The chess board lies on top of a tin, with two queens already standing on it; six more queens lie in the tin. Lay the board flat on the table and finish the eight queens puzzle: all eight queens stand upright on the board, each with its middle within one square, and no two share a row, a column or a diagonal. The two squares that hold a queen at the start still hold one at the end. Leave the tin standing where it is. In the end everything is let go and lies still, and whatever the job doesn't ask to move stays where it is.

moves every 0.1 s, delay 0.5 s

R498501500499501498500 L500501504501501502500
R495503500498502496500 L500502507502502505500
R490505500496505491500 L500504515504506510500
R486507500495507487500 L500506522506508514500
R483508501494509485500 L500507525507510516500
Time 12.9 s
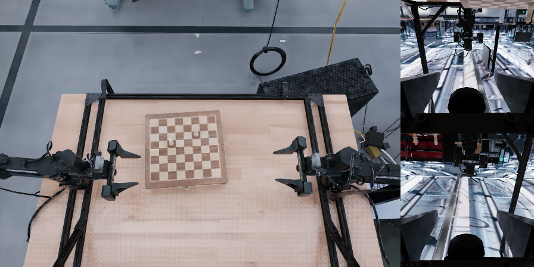C568 R557716312400497502498503400081 L452717309600499500500502600080

R482508501494509485500 L500508527507509517500
R482509500493509485500 L500508527507510517500
R482509500493509484500 L499508528507509517500
R482510500493509483500 L499508529507509517500
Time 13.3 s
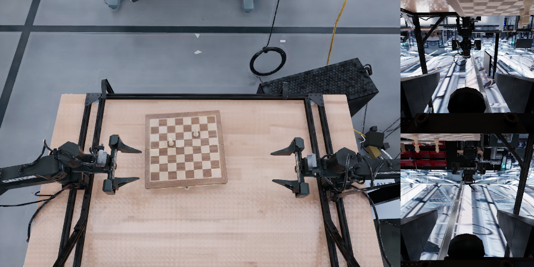C568 R554717311400506506494500400081 L453718314599510496504498600080

R481510500494509484500 L499509529507509517500
R482513500494509484500 L500509529507509517500
R482514499494509483500 L500511529507508517500
R482514499493509483500 L500513529507508517500
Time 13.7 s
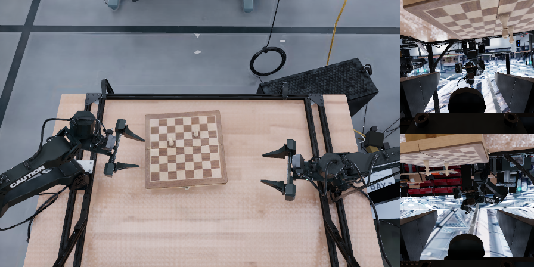C568 R547720311405527516482493402081 L453722325593534486518492598080

R482516500493509484500 L499514530507509518500
R483518499493509484500 L499515530507509518500
R483519499494509484500 L499516529507509518500
R483518499494509484500 L499516528507508517500
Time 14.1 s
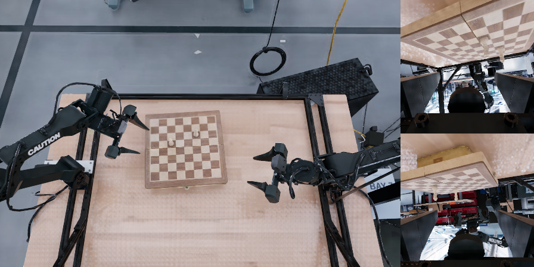C568 R539726311418551524468491406081 L452726337580557479532489594080

R484518499494508484500 L499515527506508516500
R486515500494507487500 L499513524505507514500
R488514500495506489500 L499511520505506512500
R490511499496505491500 L499509516504505509500
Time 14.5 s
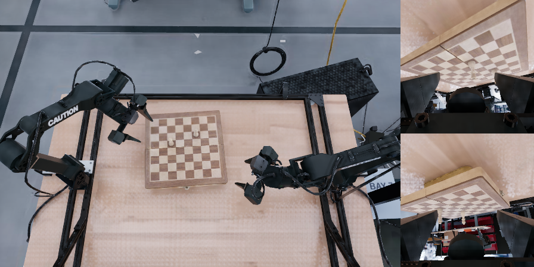C568 R532732310435571527454492412081 L452732349560576477546490588080

R492509499497504492500 L500507514503504508500
R494508500498503494500 L500505511502503506500
R495507500498503495500 L500505509502502505500
R496506500498503496500 L500504508502502505500
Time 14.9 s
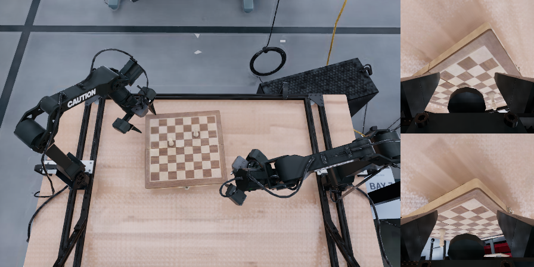C568 R526738310453584527444495418081 L452738359540589478557495582080

R497505500498502495500 L500503507502503505500
R497504500499502496500 L500503505502502504500
R497504500499502497500 L500502504
R498503500 L500501503
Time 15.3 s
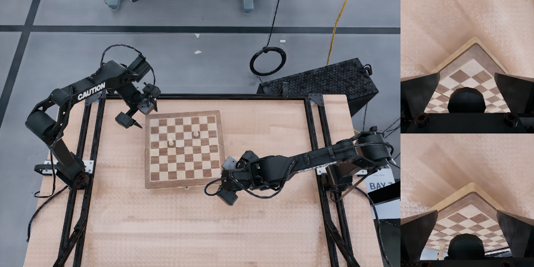C568 R522741310463589526439498421081 L451741364530593479562498579080

R499502500 L500501502500501501500
R499503499499501498500 L500502503501501502500
R498504499499501497500 L500502504501502503500
R498504500499501497500 L500502505501502503500
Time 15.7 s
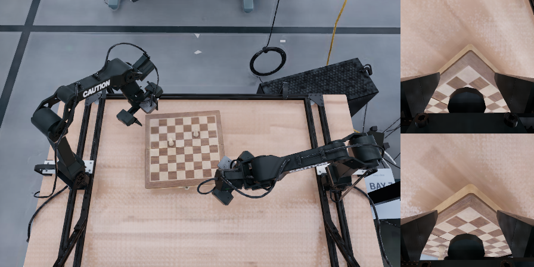C568 R521743310468591525437500423081 L451743367524595481564500577080

R499502500 L500501503
hold
hold
hold
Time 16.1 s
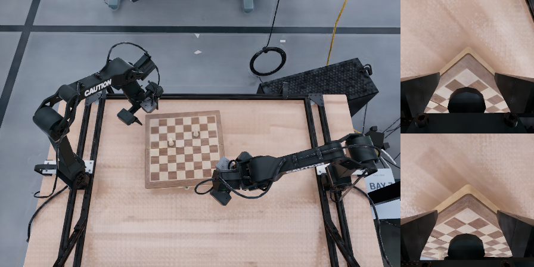C568 R520744310470592525436500423081 L451744368522596481565500576080

hold
R501503500 L498504500
R500505500 L495509500500498501500
R499511500 L497515499
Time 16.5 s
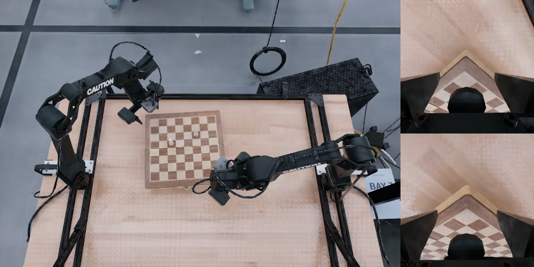C568 R520744310472593525435501424081 L451744369519596481566501575080

R499517501 L500517499
R498516502500499500491 L502515498500500500490
R498512502500499500491 L502513497500500500491
R498506502500499500481 L503507498500500500481
R498503502500500500486 L502503498500500500486
R497500502500500500489 L502500498500500500489
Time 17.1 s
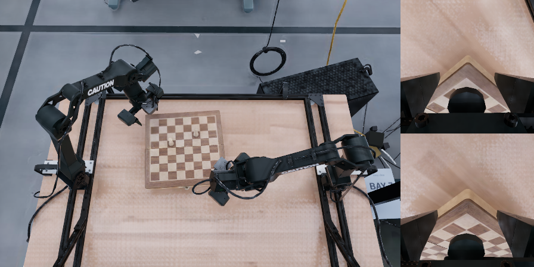C568 R520747310472593525435501424081 L450748369519596482565502576080

R496498503500500500495 L503498498500500500495
R497495503500500500495 L503495497499500500495
R497492503 L503492497
R497489503501501501506 L503490497500500499506
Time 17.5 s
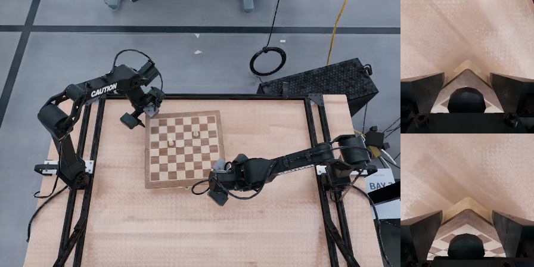C568 R519752310472593524436501423064 L451752368519597482565501576064

R498487503 L503489497
R498488502 L503491498
R497491503 L503493498
R497494503 L503496498
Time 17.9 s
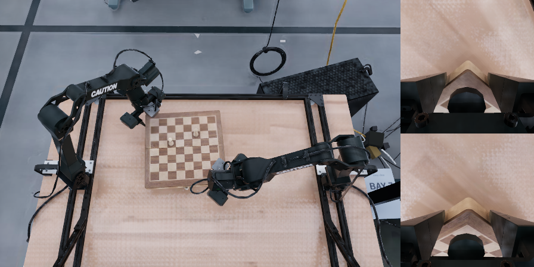C568 R519751310474594523436501423060 L451751369517597483565502576060

R497496503 L503498497
R497497503 L503499498
R497497503 L503499498
R498497503 L502499497
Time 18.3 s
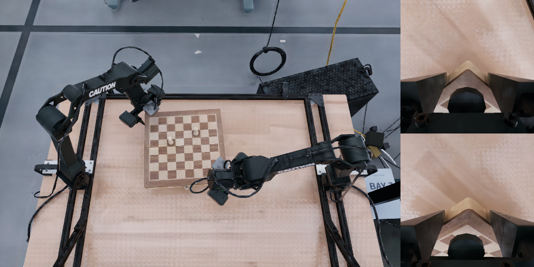C568 R519748310474594523436501423060 L451748368517597484565501576060

R497496503 L502499497
R497497503 L503499498
R497497503 L503499498
R497497503 L503499498
R497497503 L502499497
R497496503 L502499497
R497497503 L503499498
R497497503 L503499497
R498497503 L503499498
R501497500500500502500 L505500493
R504497497500499502500 L507499488499499499500
R512498492501497501500 L511499478499497499500
R518498488501495501500 L515499471499495498500
R522499485501495501500 L517500466499494498500
R521498485501495502500 L517500465499494499500
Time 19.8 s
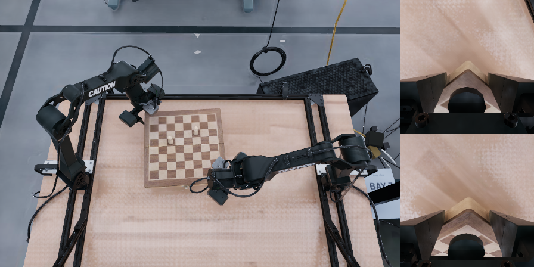C568 R519748310474594523436501423060 L451748368517597484564502576060

R521498484501495502500 L517499465499495499500
R521498485501495502500 L517499465499495499500
R520497485501495502500 L518498465499494498500
R520498485500495501500 L517499464499494498500
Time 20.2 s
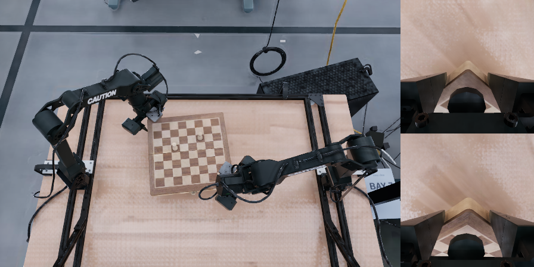C568 R526748305473594521441501420060 L454748360518597485560502580060

R520497485500495501500 L518498465499495498500
R520497485501495502500 L518498466499495498500
R519497485501495502500 L519498466499495498500
R519498486501495502500 L519498465499495499500
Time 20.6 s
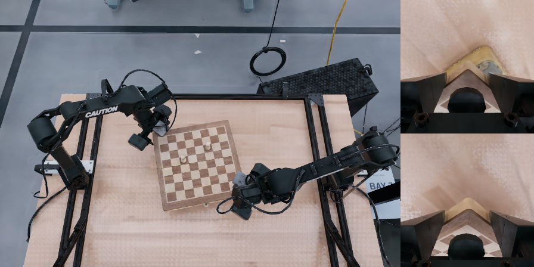C568 R536748298471594519448501415060 L460748347518597486553502584060

R519498485500495501500 L519497465499494498500
R519498485500495501500 L519497466499495498500
R518497486500495502500 L519497466499495498500
R518498485501495502500 L520497466499495498500
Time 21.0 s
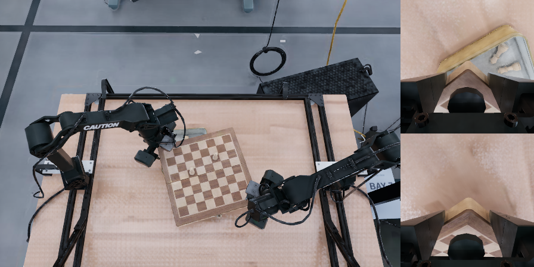C568 R545748291470594516455501411060 L466748333519597488546501589060

R518499485501495502500 L520497466499495498500
R518498485500495502500 L520497467499495498500
R517499486500496502500 L520498466499495498500
R517500486500496501500 L520498466499495498500
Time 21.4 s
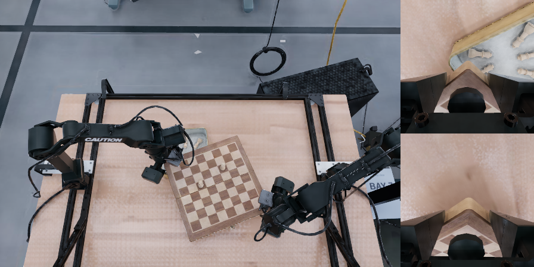C568 R554748285469594513462501407060 L472748320520598490539502592060

R517503486500496501500 L520502467500495498500
R517506486501496502500 L520504468500495498500
R512513490501497502500 L516512475499496498500
R507519493500498502500 L513517482499497498500
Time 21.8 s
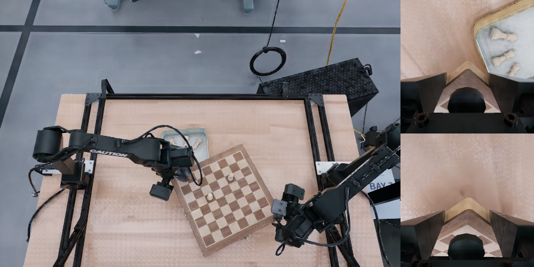C568 R563748278467594511470501405060 L478749307520598492532501595060

R501524497 L508523490
R498526499 L506524495
R497522501 L505521498
R497517501 L505516498
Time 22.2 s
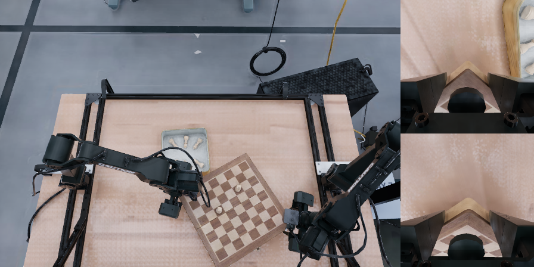C568 R571751273467594509477501403060 L484752295521598494525500597059

R497511501 L504510498
R497509501 L503507499
R497506500 L503504499
R498504500 L503503499
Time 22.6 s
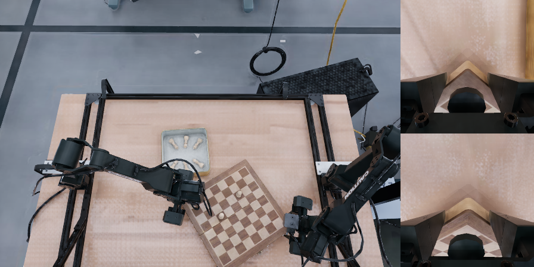C568 R573760271467594508478501402060 L485762292521598495523500597059

R500502500500500501514 L501502499499500498514
R500501500500500501509 L499502500500500498509
R501497500501500501516 L499497500500500499515
R503494499500500500510 L497493501500500500510
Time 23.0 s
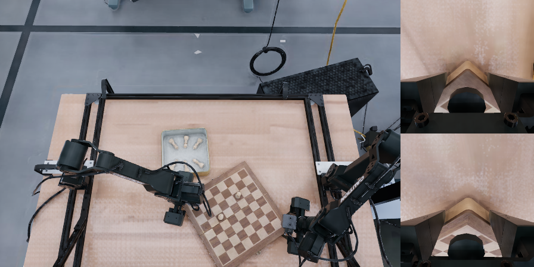C568 R573766271466594508478501402060 L485767292521598495523500597059

R502485500500500500507 L498485500500500500507
R501479500 L498480501
R500482499 L499482500
R501488500 L500487500
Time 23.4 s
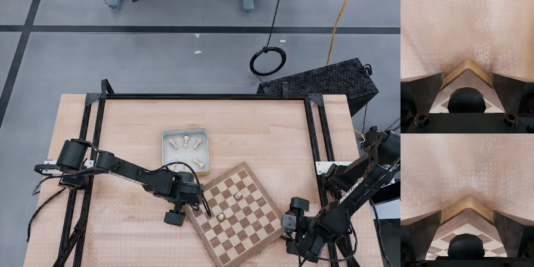C568 R573766272464593509478501403071 L486767292524597494523501597071

R499494499 L500494500
R500498500
hold
hold
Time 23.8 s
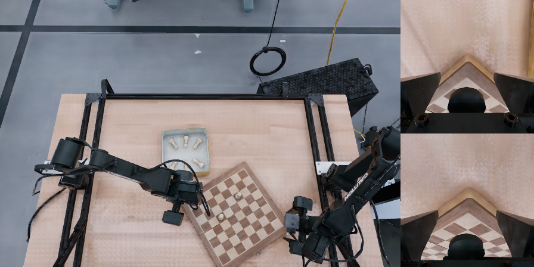C568 R573761272465593509478501403079 L485761292524597494523500597078

R500496501 L499496501500500500460
R500493501 L499492502500500501460
R500485501 L498486507501502503460
R500479502 L496484513503504504476
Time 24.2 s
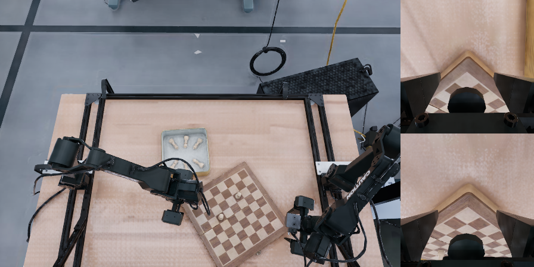C568 R573759271465593509478501403079 L485759292524597494523500597078

R501472503 L494486521505507507488
R501469504 L493491527506509509500
R502467504 L492494532507510511500
R502467504 L490497533508511512500
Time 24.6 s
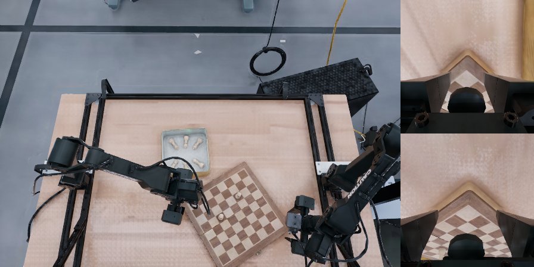C568 R574756271465593509478501403079 L485757292523597494524500597041

R502468504 L490497533508511513500
R501468504500501501500 L491497534508511512500
R501468504 L491496534508511512500
R501468503 L491497534508511513500
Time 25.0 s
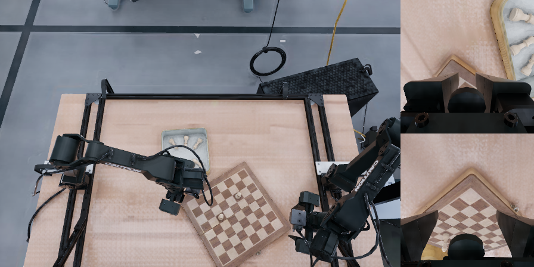C568 R574745273465593509477501403079 L483752301512599498534497594023

R501473503 L492500531507511513500
R501478503 L492503528508512512500
R501485502 L494506522507511511500
R501489501 L495508518507510511500
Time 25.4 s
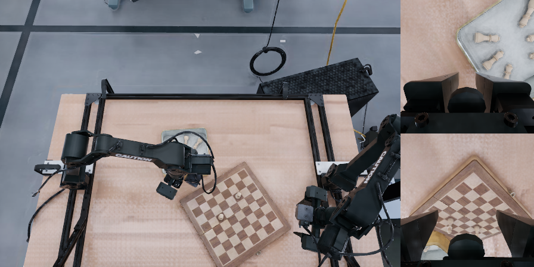C568 R574733274464593510477501403079 L479750315496600508549495587023

R501495501 L497510512506508510500
R500498501 L498510509505508508500
L499509505504506506500
L499509503503504505500
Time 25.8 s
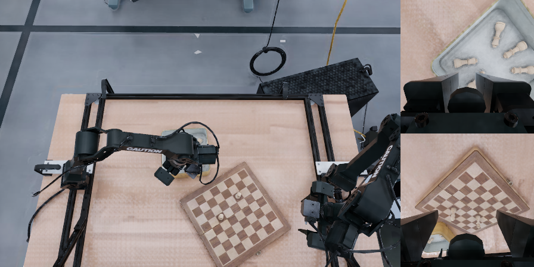C568 R575723275464593510476501403079 L476751327482596520563495578023

L500508502502503504500
L500507502502503503500
L500506501502503502500
L500505501501502502500
